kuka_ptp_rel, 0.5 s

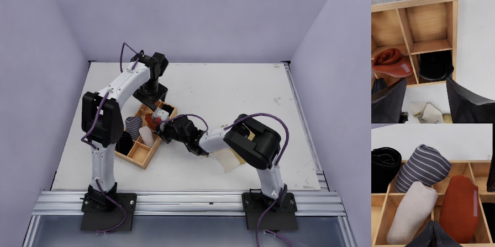R joints 55 118 56 44 -9 -4, 281 143 62, 40 86 -32, 90 -43 0, 3. L joints -22 123 111 -74 -12 -81, 390 137 106, 12 16 -98, 85 -53 1, 58. Camera -99 12 860, 46 0 -89, 0 -100 0

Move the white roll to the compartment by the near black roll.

R: GRIP(0.0)
L: PTP_REL {A1 0.45, A2 -12.46, A3 -17.28, A4 7.33, A5 1.28, A6 14.03}
L: GRIP(59.0)
